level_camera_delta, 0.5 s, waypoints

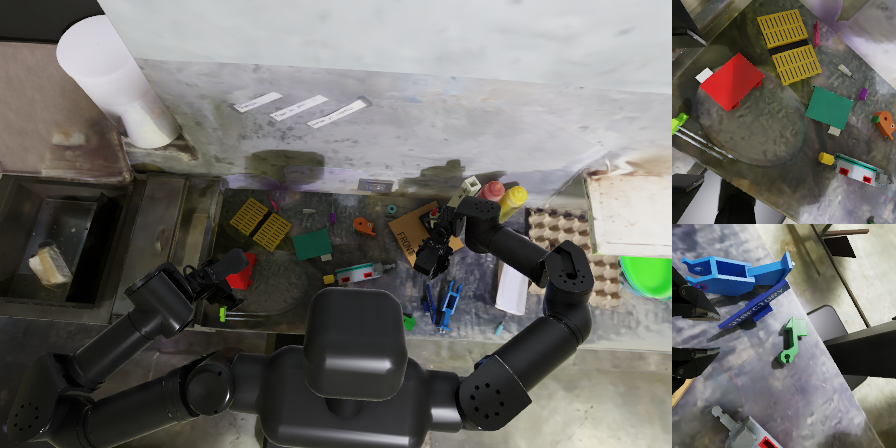R 293 1164 272, -5 91 -40, -84 18 52, 26. L -265 1065 220, 26 93 26, 55 8 -83, 107. Camera 1284, 1 94 34, 100 -1 0

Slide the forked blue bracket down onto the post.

R571545390479482534501 L500500500500500500500
